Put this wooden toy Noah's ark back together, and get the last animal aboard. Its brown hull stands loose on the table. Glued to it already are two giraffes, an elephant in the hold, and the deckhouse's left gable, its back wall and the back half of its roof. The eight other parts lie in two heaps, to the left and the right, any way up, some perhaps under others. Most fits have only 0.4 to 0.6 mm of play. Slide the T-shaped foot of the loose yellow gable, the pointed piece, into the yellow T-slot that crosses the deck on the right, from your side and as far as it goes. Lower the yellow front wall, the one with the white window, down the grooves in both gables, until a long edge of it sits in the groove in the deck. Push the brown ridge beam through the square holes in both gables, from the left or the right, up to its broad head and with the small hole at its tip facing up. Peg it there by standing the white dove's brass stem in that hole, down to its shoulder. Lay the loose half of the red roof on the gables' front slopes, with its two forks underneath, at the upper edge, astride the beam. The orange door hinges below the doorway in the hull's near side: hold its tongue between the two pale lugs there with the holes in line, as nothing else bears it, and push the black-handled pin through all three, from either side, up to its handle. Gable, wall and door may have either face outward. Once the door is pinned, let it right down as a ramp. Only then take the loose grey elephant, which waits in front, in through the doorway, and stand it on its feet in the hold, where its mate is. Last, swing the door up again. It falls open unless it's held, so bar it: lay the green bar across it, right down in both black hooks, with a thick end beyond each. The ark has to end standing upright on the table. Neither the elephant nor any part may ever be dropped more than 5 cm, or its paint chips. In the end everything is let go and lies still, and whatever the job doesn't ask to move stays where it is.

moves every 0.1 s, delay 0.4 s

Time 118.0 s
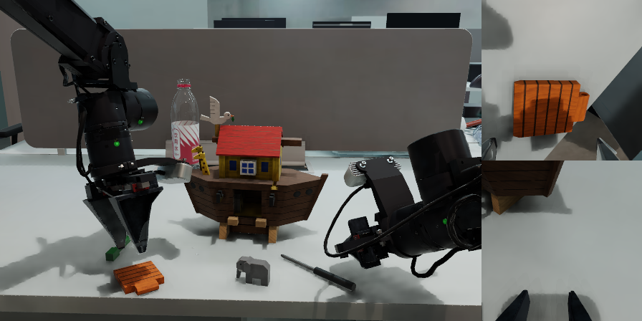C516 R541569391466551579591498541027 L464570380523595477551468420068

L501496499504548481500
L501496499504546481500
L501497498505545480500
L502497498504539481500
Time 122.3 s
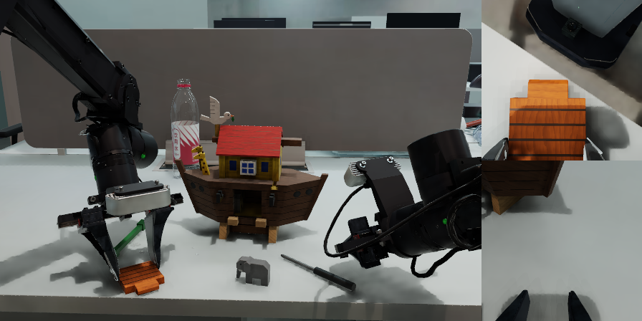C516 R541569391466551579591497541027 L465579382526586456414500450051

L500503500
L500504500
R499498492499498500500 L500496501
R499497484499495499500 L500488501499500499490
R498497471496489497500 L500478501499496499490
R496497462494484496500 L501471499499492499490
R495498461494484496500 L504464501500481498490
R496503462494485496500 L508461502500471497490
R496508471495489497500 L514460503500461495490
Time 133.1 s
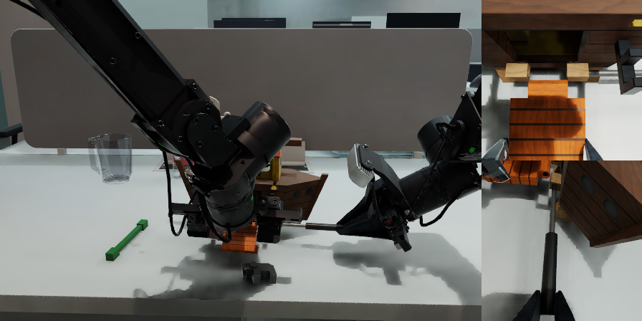C516 R538569402421552531519472594010 L502574395514572568598499481051

R494500501 L500500505
R495500501 L501499503
R496500501
R497500500
hold
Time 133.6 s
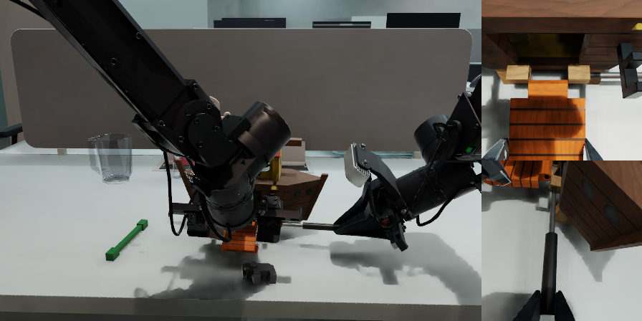C516 R537569402421552531519472594010 L502574396513572568598499481051

hold
hold
L500501502
L500501503
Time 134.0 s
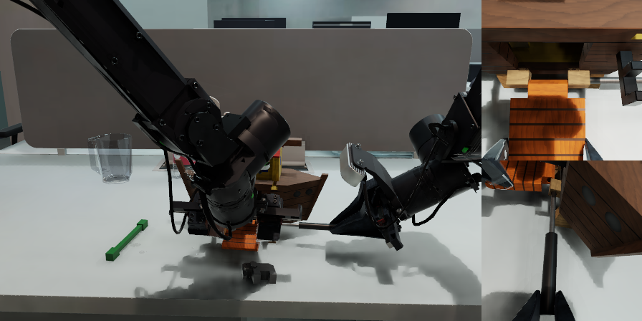C516 R535569402421552531519473594010 L502574396514572568598499481051

L501501503
L501501503
hold
hold
hold
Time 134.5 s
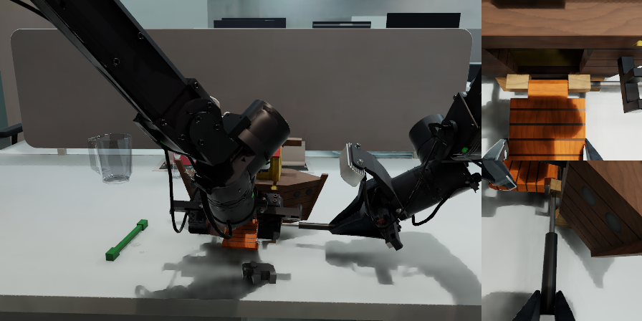C516 R535569402421552531519473594010 L502574397513572568598499481051

hold
L501501499
L501501498
L501501498
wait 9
R497500501
R494500501
R494500501
R497500501
R498500501
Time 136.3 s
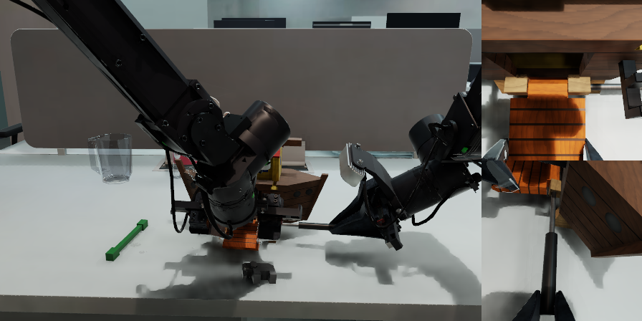C516 R535569402421552531519473594010 L503574398513572568598500481051

hold
hold
hold
hold
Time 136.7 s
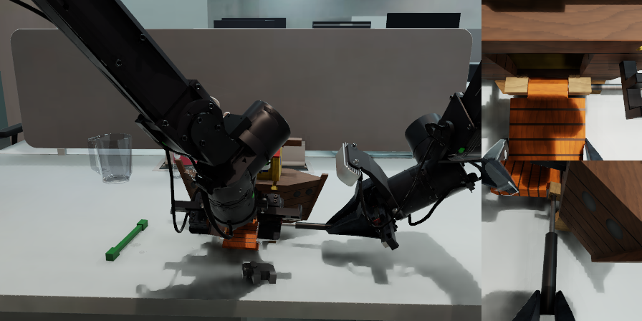C516 R534569402421552531519473594010 L502574398513572568598500481051

R496499501
R493498501
R489498502
R487497502
R491498501
R493498500
R493498501
R493498501
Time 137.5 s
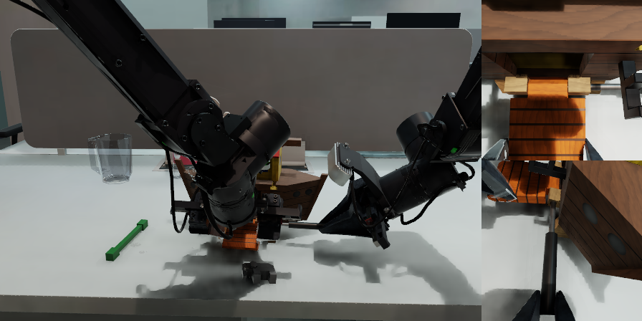C516 R531569403421553531518472594010 L502574398513572568598500481051

R495498501
R496498500
R497498500
R498498500
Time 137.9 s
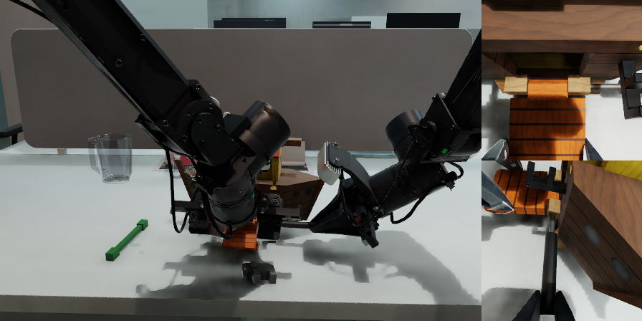C516 R527568403421553531519472594010 L502574398513572568598500481051

R498498501
R498498501
R498498500
R498498500
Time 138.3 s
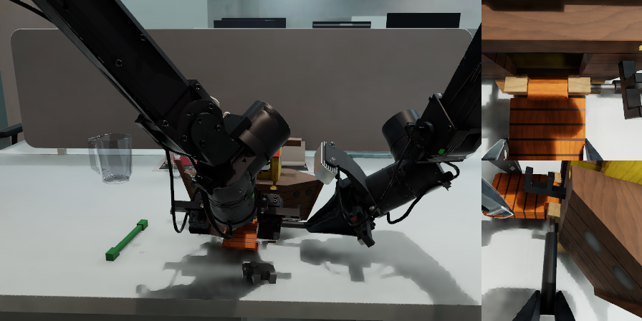C516 R527568404421553531519473594010 L502574398513572568598500481051

R498498500
R499498500
R500500500500500501508 L500501501500500500508
R502501500 L499503501
L499505502
L500506502
L500506502
L500506502
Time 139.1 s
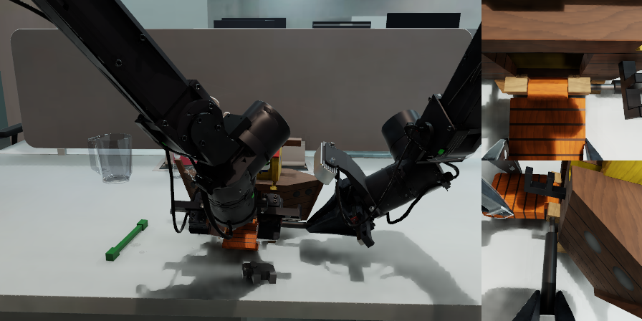C516 R526569404421553531519473594010 L502574398513572568598500481051

L500504502500500500508
L500503502
L499502501500500500514
L499501501501500501507
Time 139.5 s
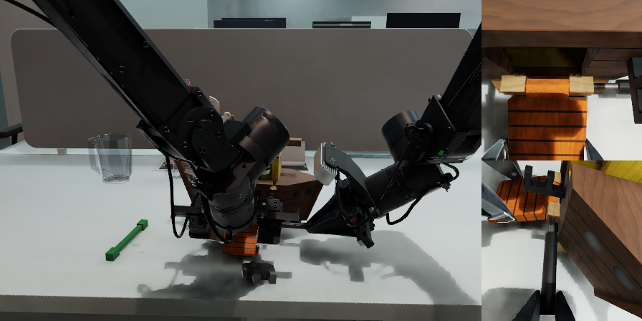C516 R526569404421553531519473594010 L502576398513572568598499482052

L498499502
L498498502
L497498502
L498498502
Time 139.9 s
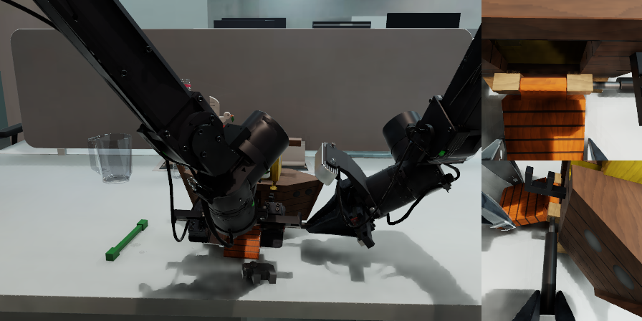C516 R527569404421552531519473594010 L503578398514573567598498481059

L499499501
hold
hold
hold
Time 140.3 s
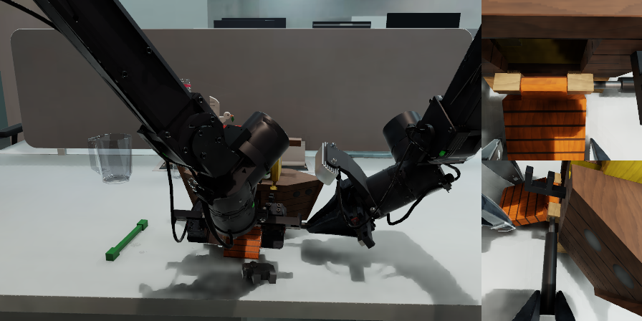C516 R527569404421552531519473594010 L503578398514572568598499481059

hold
R496499500500501500490
R493498501
R493498501
